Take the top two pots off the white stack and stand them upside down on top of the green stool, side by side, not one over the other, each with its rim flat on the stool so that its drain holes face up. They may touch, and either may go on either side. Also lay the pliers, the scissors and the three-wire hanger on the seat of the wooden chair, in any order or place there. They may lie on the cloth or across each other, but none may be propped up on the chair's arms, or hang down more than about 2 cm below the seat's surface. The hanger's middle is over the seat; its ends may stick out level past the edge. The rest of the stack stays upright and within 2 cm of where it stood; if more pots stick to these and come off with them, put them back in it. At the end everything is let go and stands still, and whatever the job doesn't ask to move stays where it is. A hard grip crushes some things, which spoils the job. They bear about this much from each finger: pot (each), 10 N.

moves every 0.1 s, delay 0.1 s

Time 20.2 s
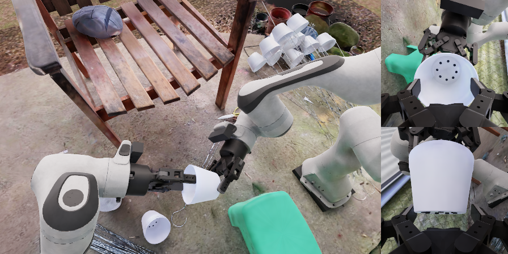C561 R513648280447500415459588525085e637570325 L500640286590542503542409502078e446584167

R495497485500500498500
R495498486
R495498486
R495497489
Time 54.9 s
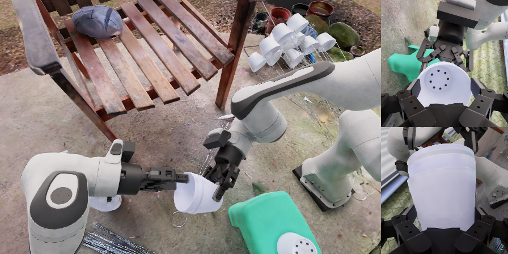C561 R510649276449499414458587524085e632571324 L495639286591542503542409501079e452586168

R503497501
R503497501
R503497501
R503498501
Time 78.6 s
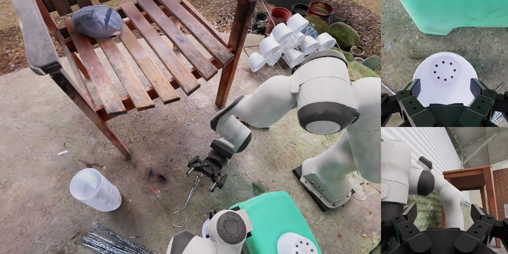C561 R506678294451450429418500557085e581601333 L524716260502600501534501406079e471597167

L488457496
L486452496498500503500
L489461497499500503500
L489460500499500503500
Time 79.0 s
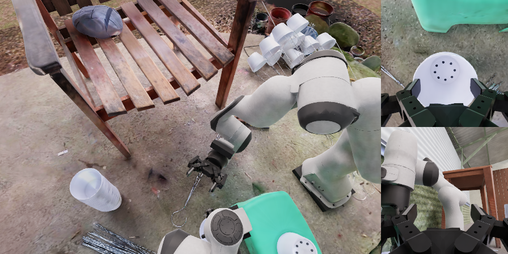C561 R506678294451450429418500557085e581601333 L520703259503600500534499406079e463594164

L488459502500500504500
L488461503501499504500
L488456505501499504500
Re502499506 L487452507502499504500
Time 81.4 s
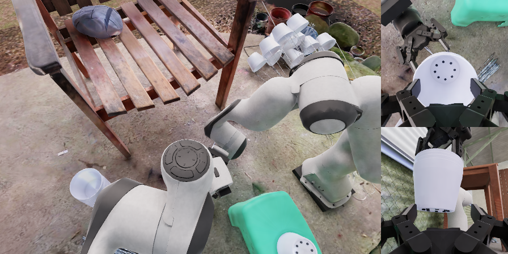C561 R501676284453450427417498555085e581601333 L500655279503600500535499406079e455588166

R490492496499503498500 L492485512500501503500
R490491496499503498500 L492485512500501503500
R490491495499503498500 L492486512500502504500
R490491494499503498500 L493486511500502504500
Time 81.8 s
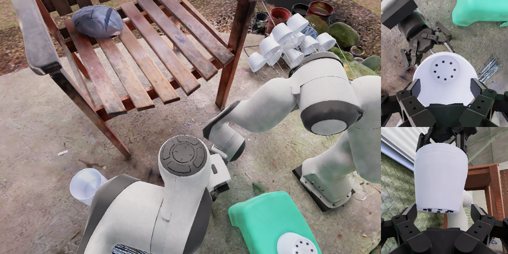C561 R499676282453450428417498555085e581601332 L500655280503600500535499406079e456588167

R490492494499503498500 L494487510500502504500
R491492495499503497500 L495487509500501503500
R493493497499502497500 L495487509500501503500
R494494498499502497500 L495487509500501503500
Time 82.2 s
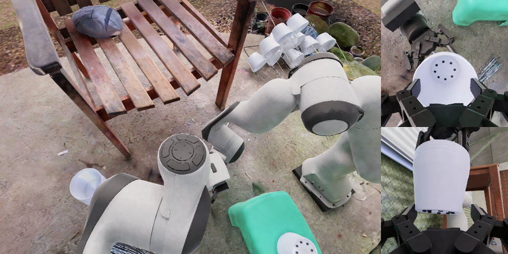C561 R498675281453449428417498556085e581601332 L499655281503600500535500406079e456587168

R495494499499502497500 L496488507500501503500
R495494499499502497500 L498492504
R495494499499502497500 L499496501
R497494498
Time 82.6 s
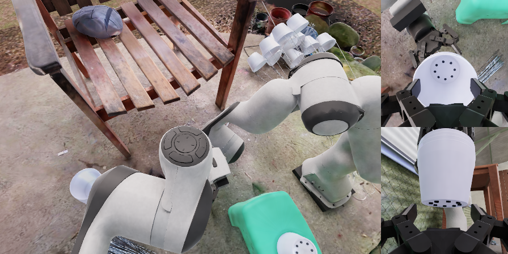C561 R497675281452449429418499557085e581601331 L498651283500600501534501406079e456586170

R499495498 L500501498
R502497499 L499501498
R503500502 L499501498
R504502503
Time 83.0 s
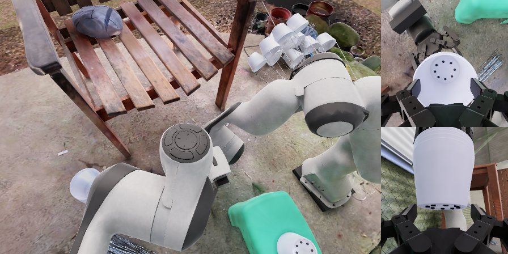C561 R496673280451450429418500557085e581600330 L498651283500600500534500406079e456586170

R503502503
R501501502
hold
hold
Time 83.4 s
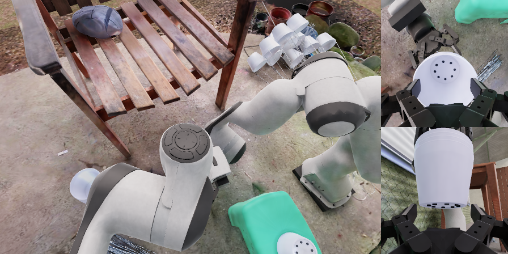C561 R497674281450451429418501557085e582599330 L498651283500600500534500406079e456586170

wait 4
R499499499
R498498498
R496496495
R495494492
R493492489
R491491487500500499500
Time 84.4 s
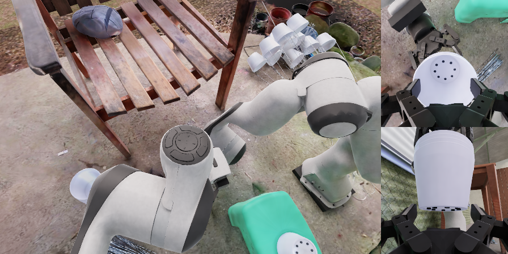C561 R496672279450450429418500558085e582599329 L498652282500600500534500406079e456586170

R490492487
R490493487
R491495489501499498495
R492497492501500498495e503498506
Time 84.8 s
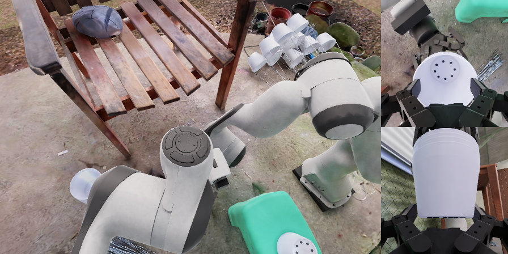C561 R495669276450450430418501558085e583597327 L498652282500600500534501406079e456587169

R493499495501500498495e502499507
R494500498
R495501501
R495501502
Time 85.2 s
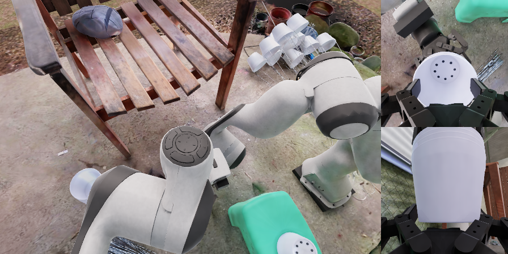C561 R494669274450451429418502557080e584596328 L498652282500600500534501406079e456587169

R495501502
R496501502
R497501501
hold
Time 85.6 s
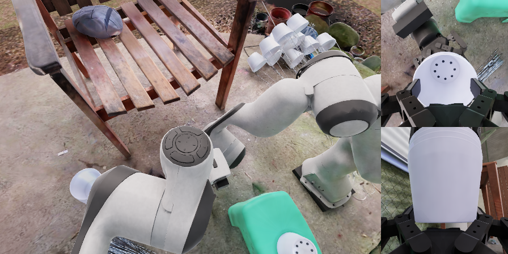C561 R493669275448451430419502558080e584596329 L498652282500600500534501406079e456587169

R500502499
R501502498
R501502498
R501502499
R501502499
R501502499
R501502499
R501502499
R501502499
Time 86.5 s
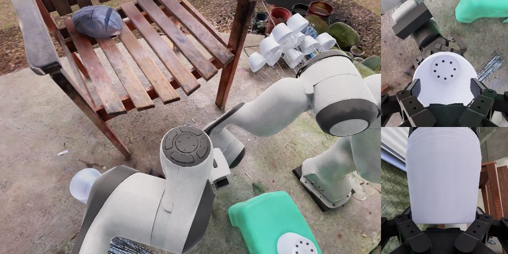C561 R493669275449451430419502558080e584596329 L498652283500600501534501406079e456587169

hold
hold
hold
hold
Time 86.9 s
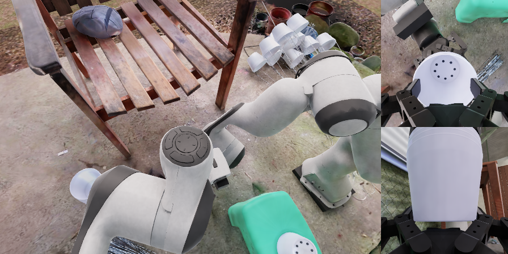C561 R493669274449451429418502558080e584597329 L498651283500600501534501406079e456587169

R501500501500500501484
R501499501500500501484
R501499501500500501485
hold
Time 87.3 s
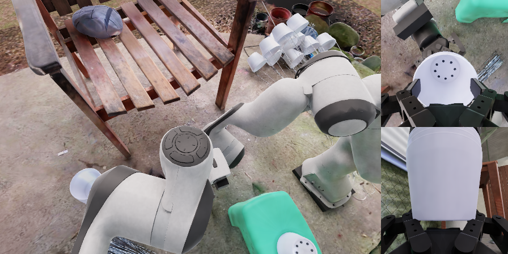C561 R493669275449451429418502557064e584597329 L498651283500600501534501406079e456586169

hold
hold
hold
hold
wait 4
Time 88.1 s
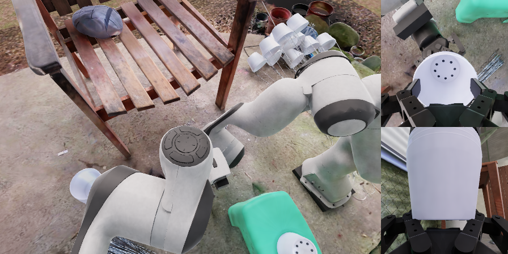C561 R493669275449451429418502557064e584597329 L498651283500600501534501406079e456586170

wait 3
R500499499500500500506
R500499499500500500506
R500499499500500500505
hold
R499502499
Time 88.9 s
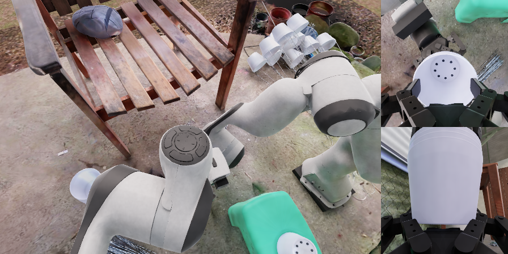C561 R493669275450450429418501557069e584597329 L498652283500600500534500406079e456586170

R499502499
R499502499
R499502499
R499502499
R499502499
R499501499501500499492
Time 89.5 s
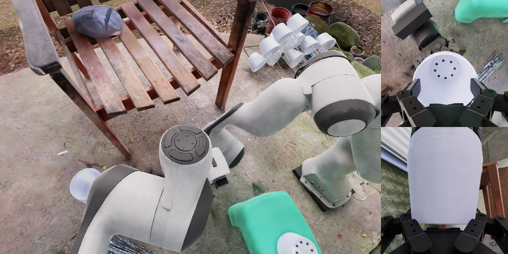C561 R493669275449451429418501557069e584597329 L498652283500600500534500406079e456586170

R500500500500500499492
R500500500500500500493
hold
hold
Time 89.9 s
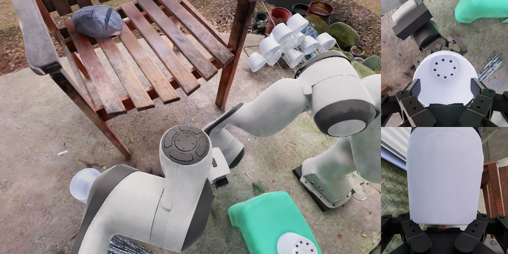C561 R493669274449451429418501557062e584597329 L498652283500600501534500406079e456586170

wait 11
L500501500
L500502500500500499500
L500503500500500497500
L500504500501500496500
L500505500501500496500
L500505500502501496500
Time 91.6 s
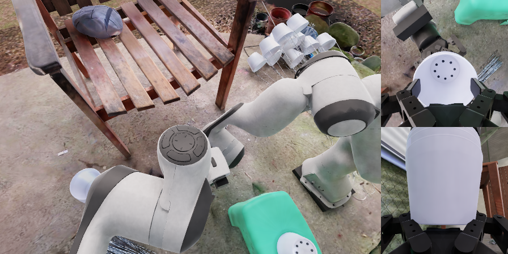C561 R493669275449451429418501557062e584597329 L498652283502600500535499406079e456586170

L499505500502501498500
L499505500
L499504499
L499504500
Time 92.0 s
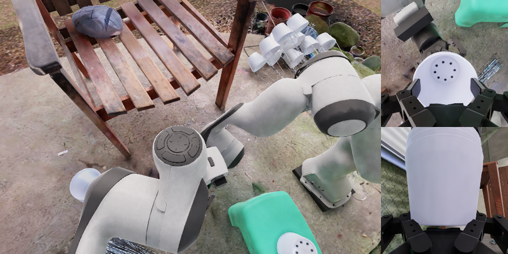C561 R493669275449451429418501557062e584597329 L498652283504600501536500407079e456587169

L499504500
L499504499
L499503499
hold
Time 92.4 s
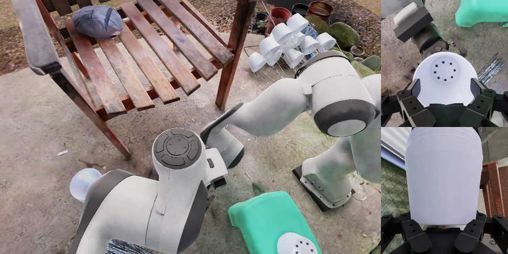C561 R493669275449451429418501557062e584597329 L498652283504600502535500406079e456587168

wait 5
L500502500
L500503500
L500503500
L500503500
L500503500
L500501500
hold
L500499500
hold
L500498500
L500497500
L500497500
L500496500
L500495500
L500495500
L500494500
L500493500
L500492500
L500490500
L500489500
L500487500
L500488500
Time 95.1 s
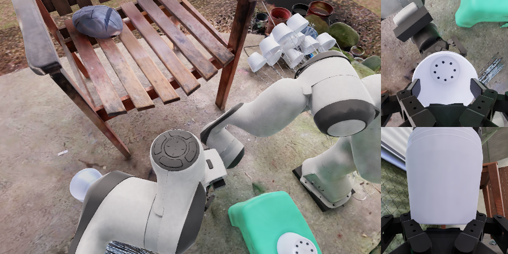C561 R493669275450450429418501557062e584597329 L498652283505600502534500406079e455587168

L500488499
L500488499
L500488499
L500488499
L500488499
L500489500
R499502500 L500490500
R499503500 L499493500
R499503500 L498497501
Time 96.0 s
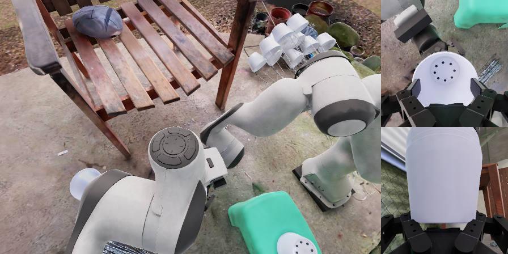C561 R493668275450450429418501557062e584597329 L499650282506600502534500406079e455587168

R499503500 L497500501
R499502500 L497501502
L497501502
L498501502
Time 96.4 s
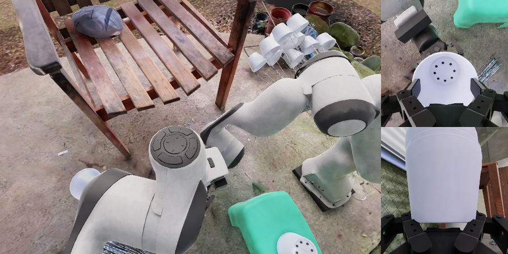C561 R493669275449451429418501557062e584597329 L499649282505600502534500406079e455587168

L498501502
L499501502
L499501501
hold
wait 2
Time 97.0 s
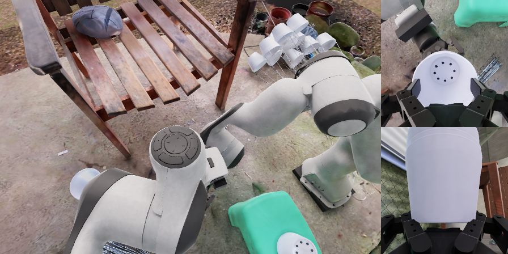C561 R493669275449451429418501557062e584597329 L498649282504600502534500406079e455587168

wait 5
L501504501
L501506501
L501508501
L501510501
L502510502
